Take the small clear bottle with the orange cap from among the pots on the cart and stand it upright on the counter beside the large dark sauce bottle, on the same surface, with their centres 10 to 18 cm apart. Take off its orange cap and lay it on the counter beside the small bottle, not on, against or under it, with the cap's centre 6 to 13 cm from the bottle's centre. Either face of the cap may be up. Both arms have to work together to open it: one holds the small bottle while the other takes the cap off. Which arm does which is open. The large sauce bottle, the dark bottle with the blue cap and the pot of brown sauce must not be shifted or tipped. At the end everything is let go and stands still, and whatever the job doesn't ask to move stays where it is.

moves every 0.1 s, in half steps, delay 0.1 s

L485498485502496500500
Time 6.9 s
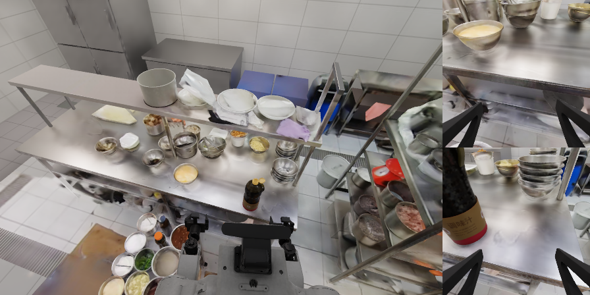C548 R590785371506533594600503492089e572780213 L472791380509536593600499491089e465779220

L468496467504490502500
L458496450504486502500
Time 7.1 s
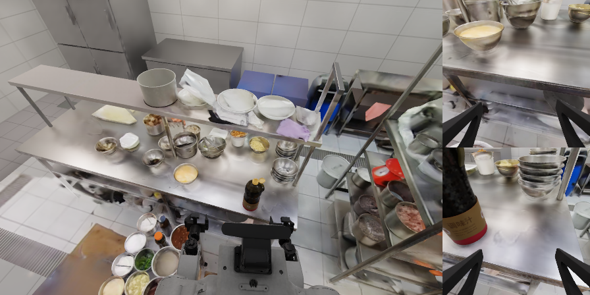C548 R590785371506533594600503492089e572780213 L471790379508535593600499492089e465779219

L449498440502482500500e499466434
L453496442504484500500e493464438
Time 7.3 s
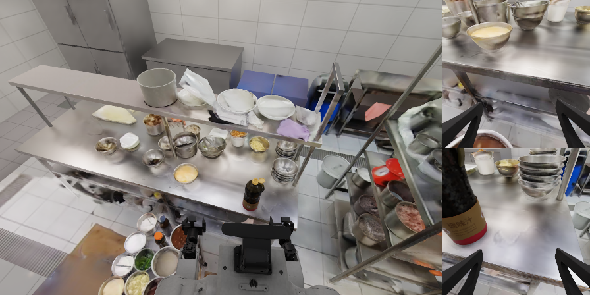C548 R590785371506533594600503492089e572780213 L466790374502533594600500498089e465776214

L455496442504486502500
L447496440504484504500
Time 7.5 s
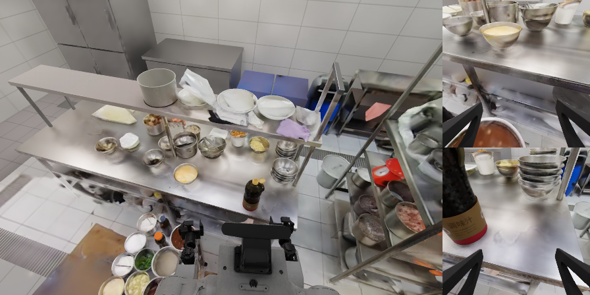C548 R590785371506533594600503492089e572780213 L462789369497532595600499503089e465773208

L451496444504484502500
L455502442504484500500e495460446
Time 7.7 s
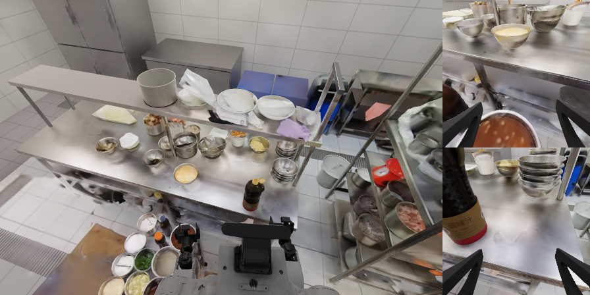C548 R590785371506533594600503492089e572780213 L457789364492530595600501509089e465770203

L453504440504484500500e489458446
L453506442502486502500
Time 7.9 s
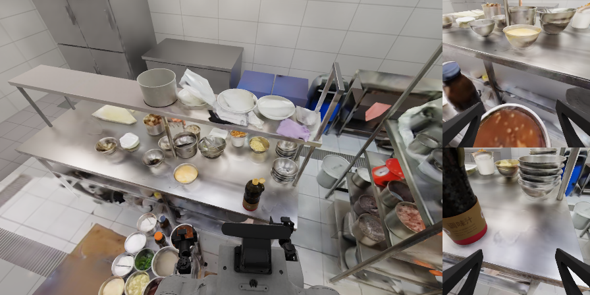C548 R590785371506533594600503492089e572780213 L452789358486528595599499515089e466766198

L451510442502486504500
L451512442504484502500
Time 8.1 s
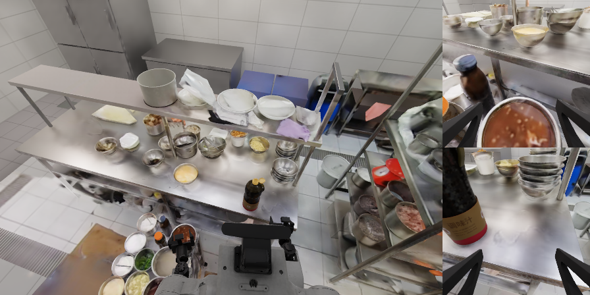C548 R590785371506533594600503492089e572780213 L447789353481527595598501519089e465762194

L455514446504484500500e498462462
L453526444504484502500e492464464
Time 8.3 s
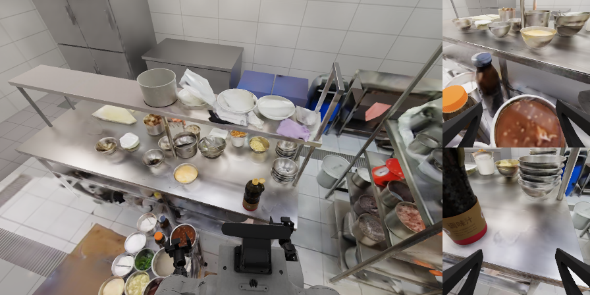C548 R590785371506533594600503492089e572780213 L443789348475524594597500525089e466759190

L455530446504488504500
L458532450502488502500
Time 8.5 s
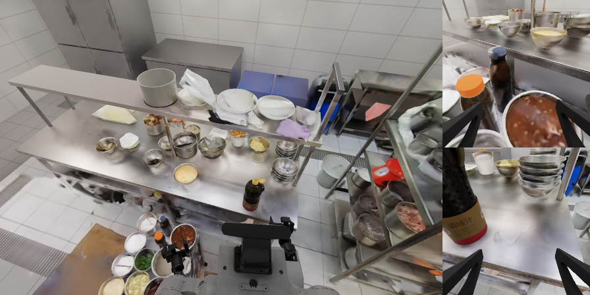C548 R590785371506533594600503492089e572780213 L439792344471522593595499530089e466756187

L472520465500490500500
L481518473500492500500e491486488
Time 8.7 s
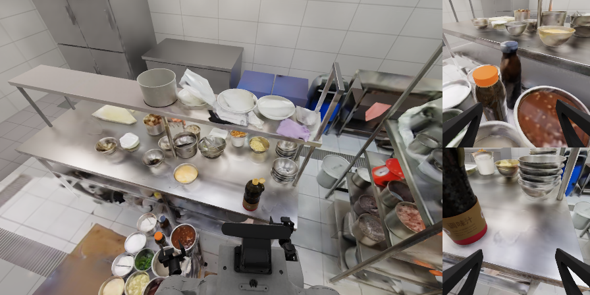C548 R590785371506533594600503492089e572780213 L434794339467521592594500534089e466754185

L479516477502494502500e483488489
L481520479500496502500
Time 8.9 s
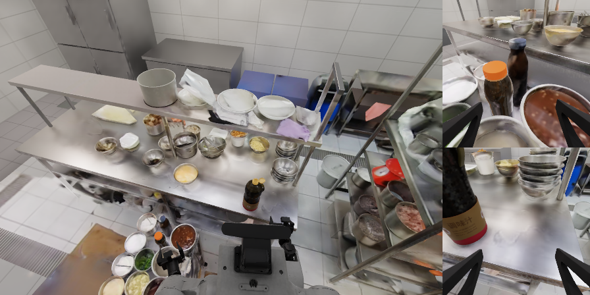C548 R590785371506533594600503492089e572780213 L433795337464520591593499537089e467753184

L483520479
L487512483500496502500
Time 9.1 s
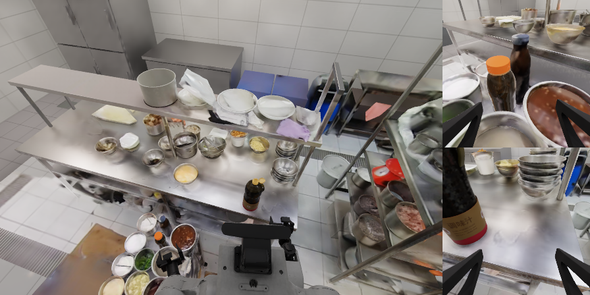C548 R590785371506533594600503492089e572780213 L431798335463520591593499538089e465752184

L489510484
L489510486502496500500e488494495
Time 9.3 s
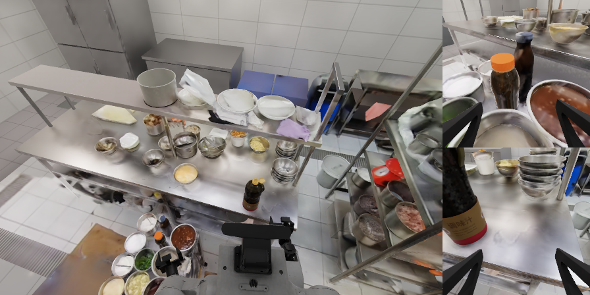C548 R590785371506533594600503492089e572780213 L430798334462520590592499539089e465752183

L489510486e486492495
L487510487500498502500
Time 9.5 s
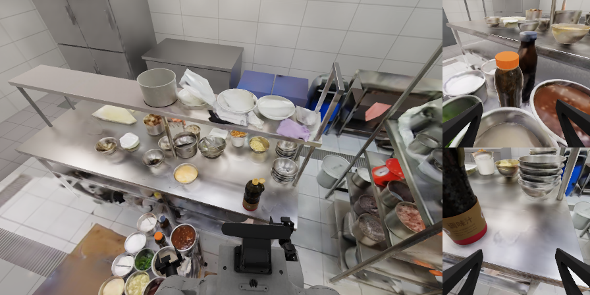C548 R590785371506533594600503492089e572780213 L429799333460519590591499541089e465751183

L492508490
L496504492
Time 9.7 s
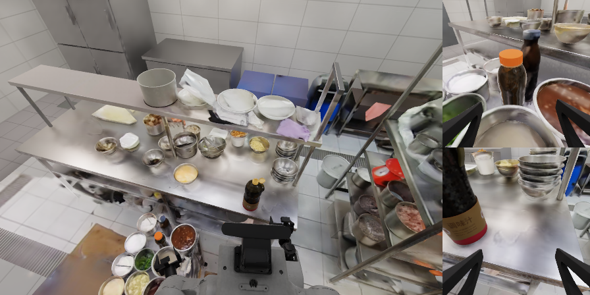C548 R590785371506533594600503492089e572780213 L428800332459519589591499542089e464751183

L498502496
hold
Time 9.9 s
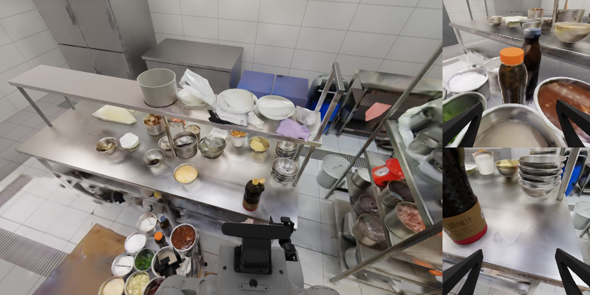C548 R590785371506533594600503492089e572780213 L428801332459519589591499542089e464751182

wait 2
L489508517502494502500
L480518535504490504500
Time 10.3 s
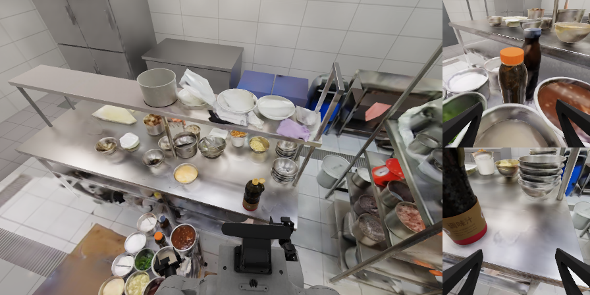C548 R590785371506533594600503492089e572780213 L428801332459519589591500542089e464752183

L469520558506490504500
L471512565508492502500
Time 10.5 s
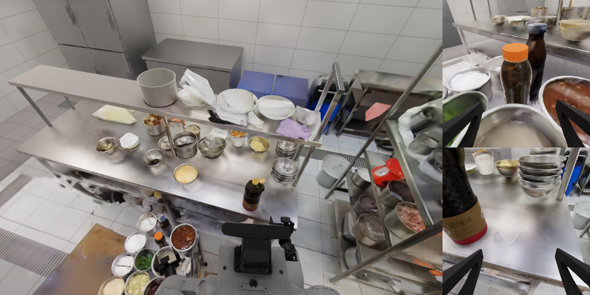C548 R590785371506533594600503492089e572780213 L425804335456518588590501545089e465755186

L471508557506494502500e478546551
L484506535e477524529
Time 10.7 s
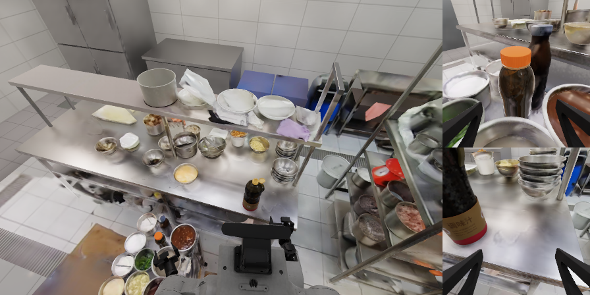C548 R590785371506533594600503492089e572780213 L422805341453515587588500547089e464760191

L485502529
L485504525
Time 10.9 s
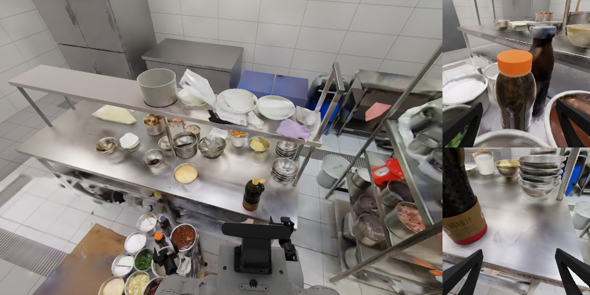C548 R590785371506533594600503492089e572780213 L421805344453514587588500548089e462763195

L485506527
L489498527
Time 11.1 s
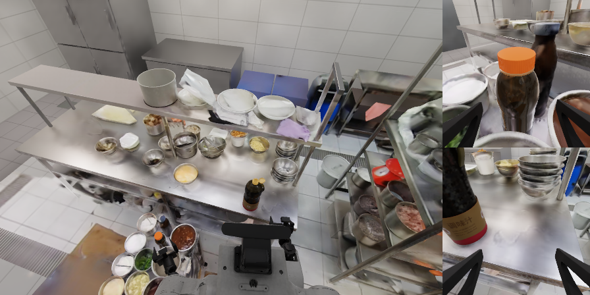C548 R590785371506533594600503492089e572780213 L420806345453515587588500548089e461764196

L491498522
L491502516
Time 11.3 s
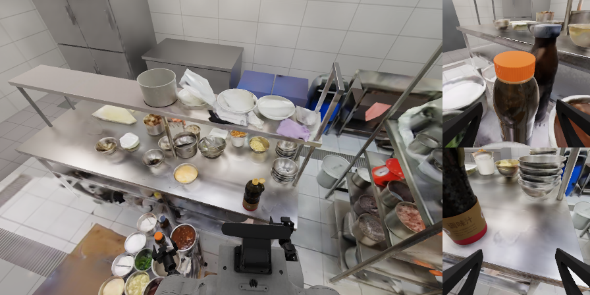C548 R590785371506533594600503492089e572780213 L419806348453514587588500548089e461766198

L491502516
L491500516
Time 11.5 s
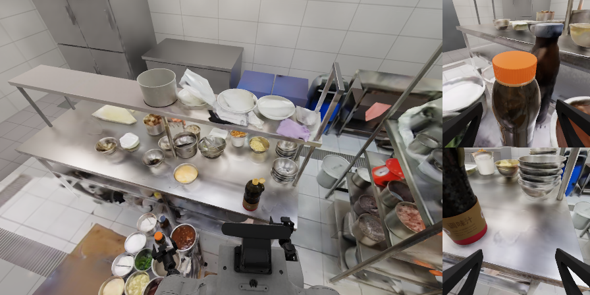C548 R590785371506533594600503492089e572780213 L418807349453514587588500548089e460766199

L491500518
L495500512
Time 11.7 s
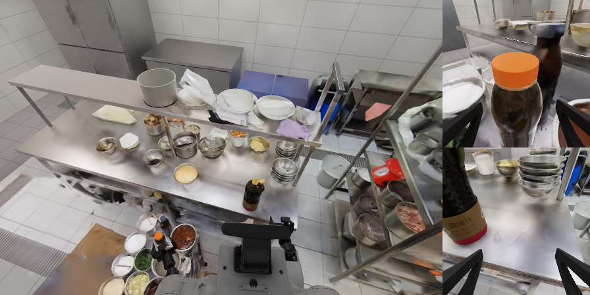C548 R590785371506533594600503492089e572780213 L417807350452514587588500548089e460767200

L496500506
hold
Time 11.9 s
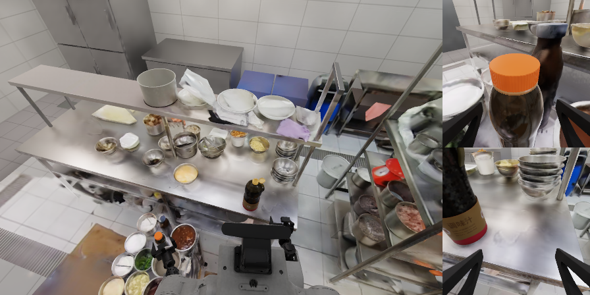C548 R590785371506533594600503492089e572780213 L417807351452514587588500548089e459768201

hold
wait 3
L498498506500500500483
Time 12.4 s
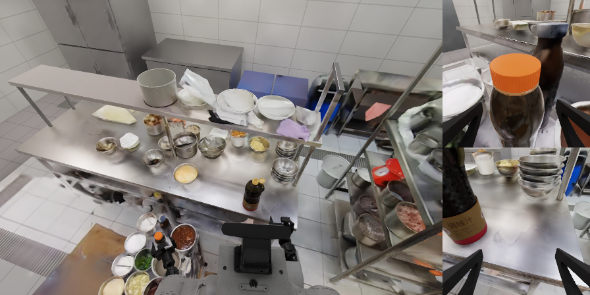C548 R590785371506533594600503492089e572780213 L416807351452514587588500548089e459768201

L496500510500500500483
L496498508502500500465
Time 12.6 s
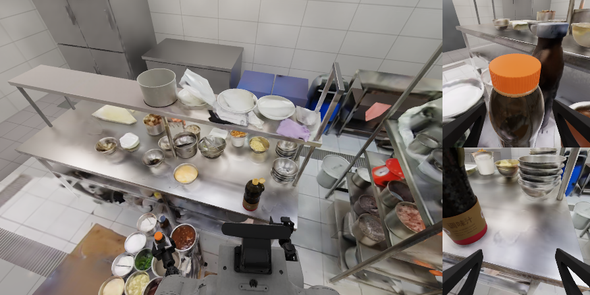C548 R590785371506533594600503492089e572780213 L416807352452515587588500548076e459768201

Re510500500 L498498504502500500475
Re510500500 L502502500500500500485
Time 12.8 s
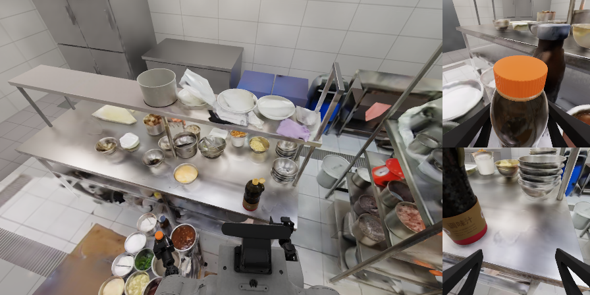C548 R590785371506533594600503492089e572780213 L416807353452514587588500548061e459769202

L500502500500500500485
L500500498500500500485
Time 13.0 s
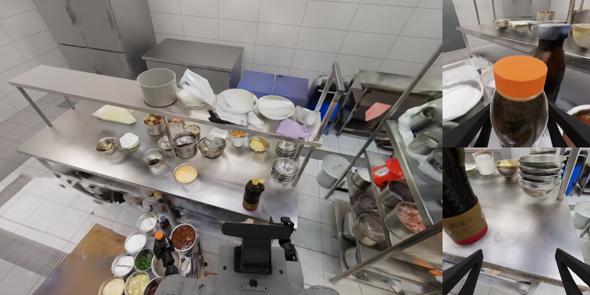C548 R589785371506533594600504492089e573780213 L416807353452514587588500548061e459769202

R488494503500494496500 L500480500
R476486503498488490500 L498458500
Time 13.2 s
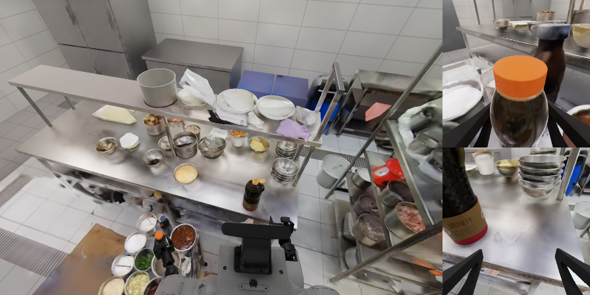C548 R589785371506533594600503493089e573780213 L416807353452515587588500548061e459769202

R466480506497482486500 L498430502
R462472508497478484500 L496410502
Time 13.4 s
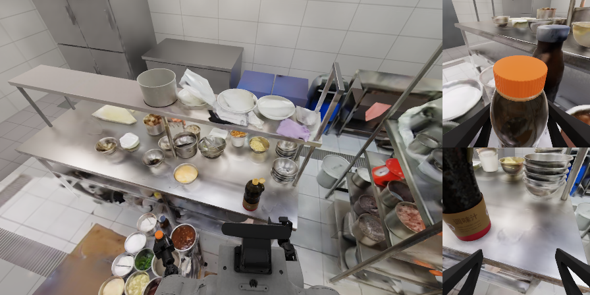C548 R587785371504534594600501496089e575780212 L416806353453517587588499548061e459768202

R464472508497478484500 L496408502
R464472508497478484500 L496410502
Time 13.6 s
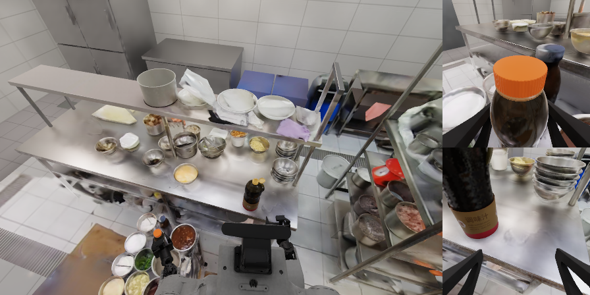C548 R582783372497535593600495505089e581780213 L415797352453517587588500548061e458767200

R462474508497478484500 L496410504e508496494
R462474510497478484500 L496410504e510498498
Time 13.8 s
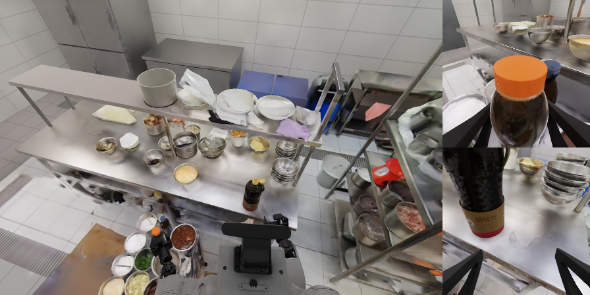C548 R578781372492537592599490513089e587780215 L415790353453517587588500548061e457766199

R465472512497478484472 L504410504
R463472512497478484472 L512412503
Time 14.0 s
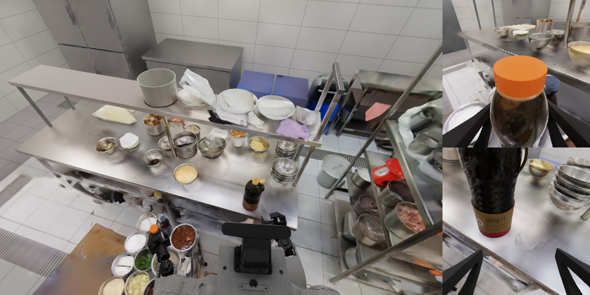C548 R574779373487539591597485520084e592781218 L414782353453517587588501548061e457766199

R465470512499480484484 L512414503504502500490
R465472512497478484500 L530428505504508502490
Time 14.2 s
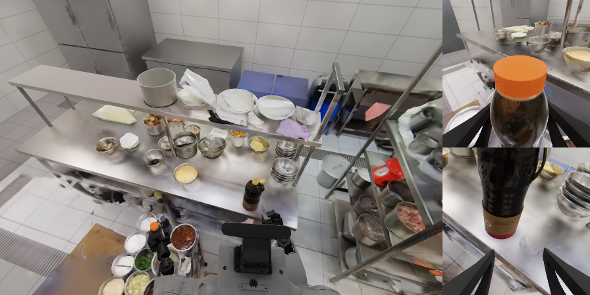C548 R570776374482541589594480528060e598781222 L416775354454517587588500547061e457766199

R463472512497478484500 L554442507504514502490
R467472512499480484500 L560454509504516502490e506496494
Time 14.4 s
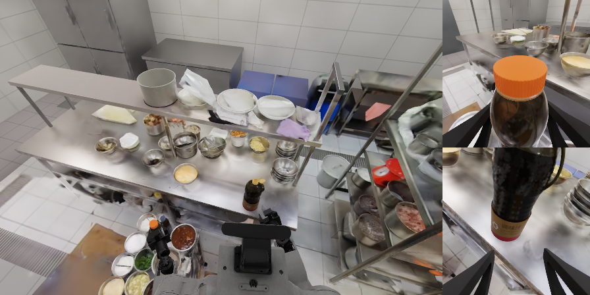C548 R566774375477544587591476535060e603781226 L418770354455516588589500545061e457766198

R469470513497480484500 L565468513504518502490e510498498
R467474512495478484500 L565478515504518502490
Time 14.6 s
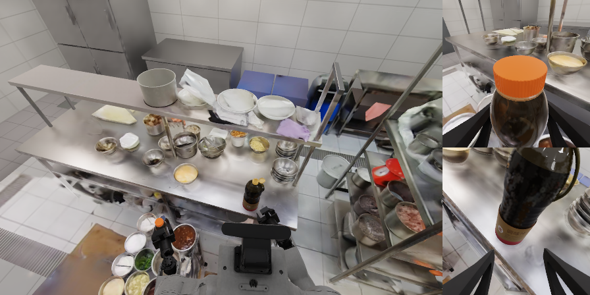C548 R562772375473546585586472542060e609781231 L426768355462517591592500538061e457765198

R469470515499480484500 L567482515504516500490
R471468517499480482500 L569482525504518500490
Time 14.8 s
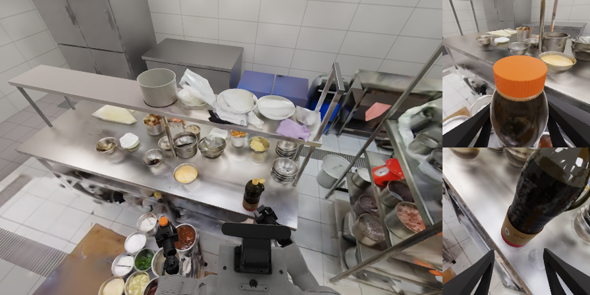C548 R559770376469549582581469549060e614780237 L432767356467517593594500534061e457765198

R465472516495478482500 L566480535506520502490
R469470517497480484500e540488580 L562478541506520502490e494524532
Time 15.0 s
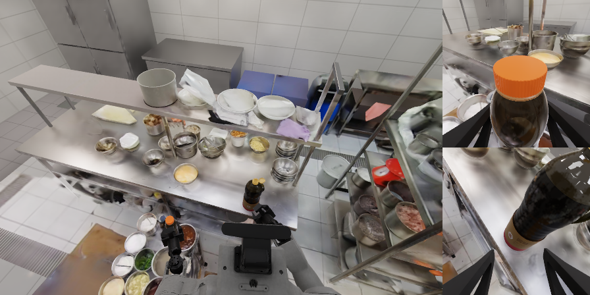C548 R554769377466553578576466556060e619779244 L440768359474518595596499527061e456765198

R475468521499482484500e534486580 L556480545506518502490e496530540
R471472519497480484500 L554484549504516500490
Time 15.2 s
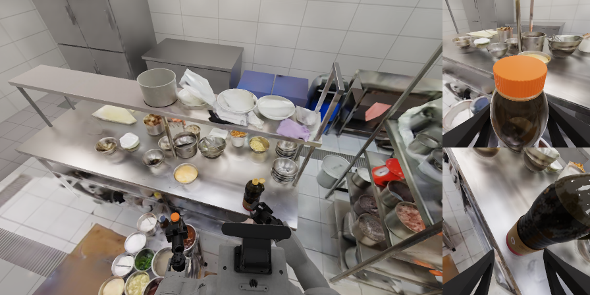C548 R551765379463555575569462561060e623778253 L445767363480517597598500520061e455768202

R465478516493478484500 L552484552504516502490
R477472527497482482500e435526557 L555482553506518502490
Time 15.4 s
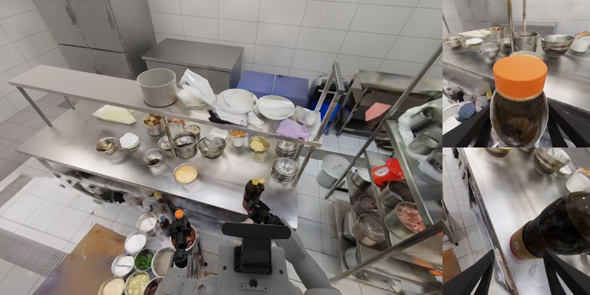C548 R547764379460559570561461568060e624778259 L451768367486518597599499515061e454770206

R467472526495484486500e433524563 L555480553506518502490
R447478515492480490500 L550482552506516502490
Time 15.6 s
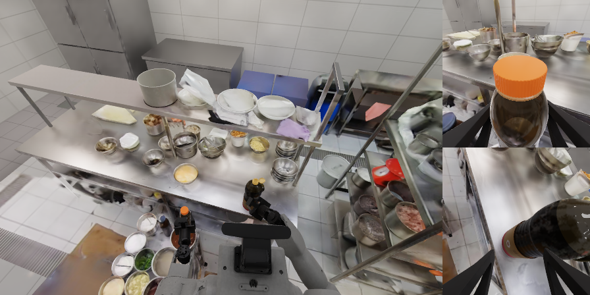C548 R547762381461563567555457572060e620779265 L457768372492517598600499508061e452773211

R461468526495482486500 L551480554506518502490
R476468533497482484500 L553482556506518500490
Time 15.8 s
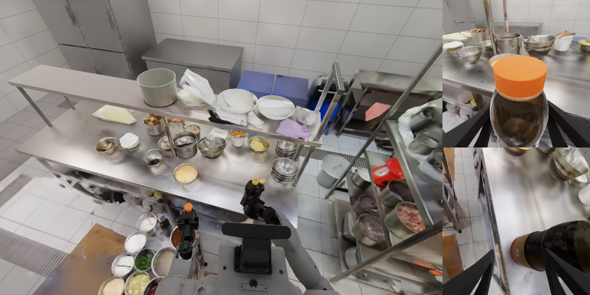C548 R540761381458567561547459578060e615780272 L462768377498517599600500502061e451776216

R471470529497482486500 L551482554504518500490
R471468527495482484500e494476590 L553480554506518500490
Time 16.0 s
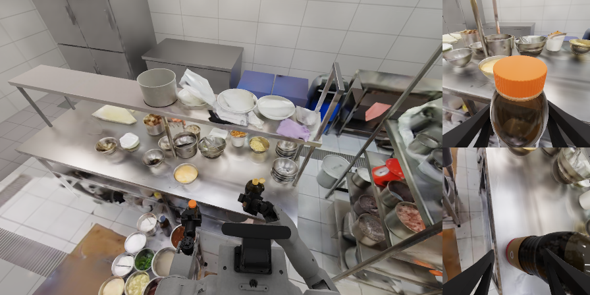C548 R537758384458570557540458581060e616778280 L467768382504517598600500496061e449778222

R477468531493484482500e484474591 L555480553506518500490
R476464535495484484500 L551480554506516500490
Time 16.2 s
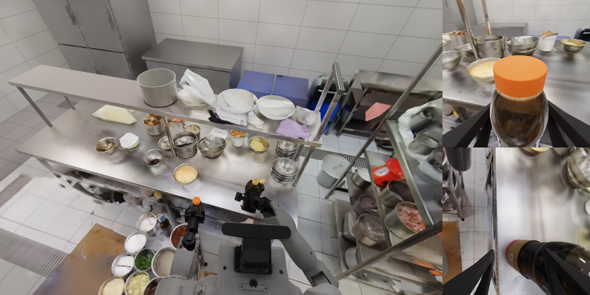C548 R536757386459575552532458585060e616775288 L473768386510517598599500489061e448780228

R465462532493480486500 L553480554504516500490
R474464537493482484500e488454595 L553480556506518500490
